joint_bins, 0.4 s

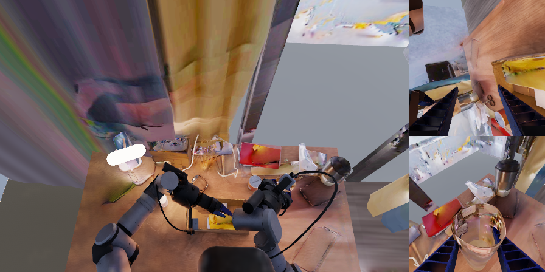R joints -27 -5 20 -127 39 109 -41, 427 -251 257, 64 -51 -58, -66 -75 -7, 51. L joints -47 32 -38 -71 111 76 -92, 324 -47 174, -35 -82 -44, 15 42 -90, 67. Camera 72 35 1328, 46 1 -89, 3 -100 0

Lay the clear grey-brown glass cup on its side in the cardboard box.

128 128 128 128 128 128 128 27 202 147 169 120 179 94 49 166
